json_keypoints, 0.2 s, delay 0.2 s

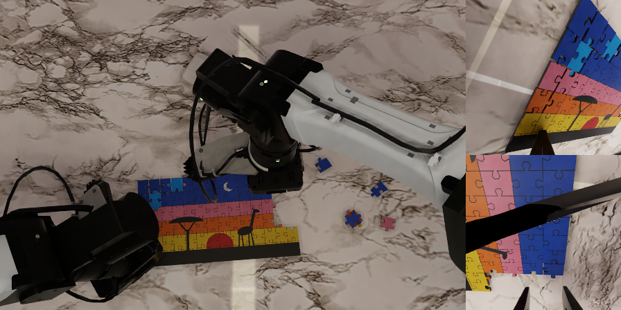R 247 -66 34, -7 -4 -100, 99 9 -8, 28. L 143 88 17, 19 -43 -88, 52 -71 47, 0. Camera -2 -4 859, 32 -1 -95, 2 -100 2
{"right": {"points": [255.5, -61.6, 153.8, 222.6, -68.4, 36.1, 270.7, -63.9, 32.3]}, "left": {"points": [119.7, 140.1, 122.2, 148.4, 81.2, 21.2, 137.9, 95.5, 11.9]}}

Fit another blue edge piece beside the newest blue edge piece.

{"right": {"points": [257.2, -58.8, 165.7, 228.2, -61.6, 46.8, 276.2, -57.0, 44.7]}, "left": {"points": [119.7, 142.9, 118.1, 146.6, 86.6, 15.1, 136.0, 101.2, 6.4]}}
